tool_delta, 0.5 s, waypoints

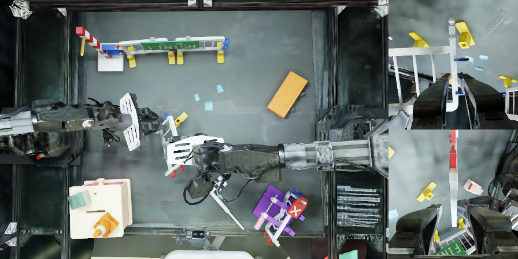R -62 689 -17, -52 84 12, -85 -52 -8, 33. L -112 740 32, 63 77 -5, -27 29 92, 8. Camera 853, -3 100 2, 100 3 0

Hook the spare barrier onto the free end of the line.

R496501503500499499467 L508500509500504499492
